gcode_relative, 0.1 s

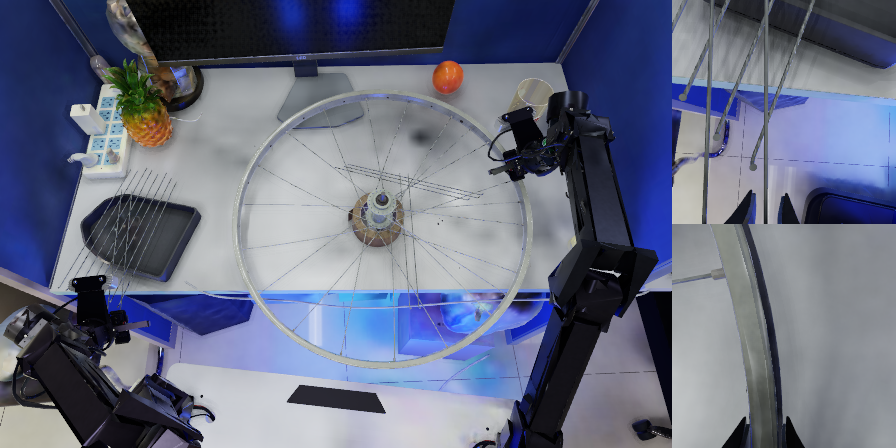R 533 -306 82, 34 17 -93, 44 -90 0, 13. L 149 443 38, 49 9 -87, 21 -98 2, 11. Camera 12 -14 886, 40 7 -91, 11 -99 -2

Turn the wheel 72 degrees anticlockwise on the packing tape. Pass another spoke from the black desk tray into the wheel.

T1 G91 G1 X0.0 Y0.0 Z0.0 A0.0 B0.0 C0.0 S0.0
T2 G91 G1 X0.0 Y0.0 Z0.0 A0.0 B0.0 C0.0 S0.0
